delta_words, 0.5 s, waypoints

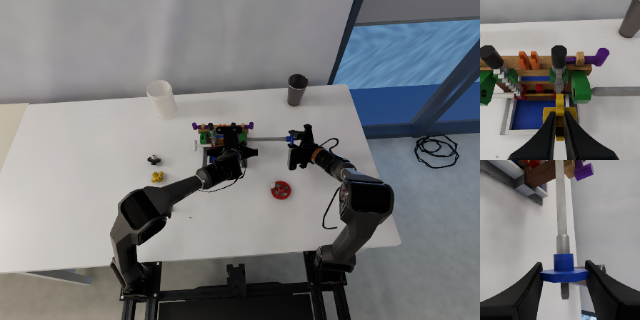R 168 843 557, -49 42 76, 1 -87 49, 46. L -44 818 512, 0 70 72, 100 1 -1, 9. Camera 979, -2 87 49, 100 3 0

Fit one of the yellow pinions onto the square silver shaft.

R right 0 close 46 L left 2 down 5 away 4 ccw 1 tipleft 1 close 9
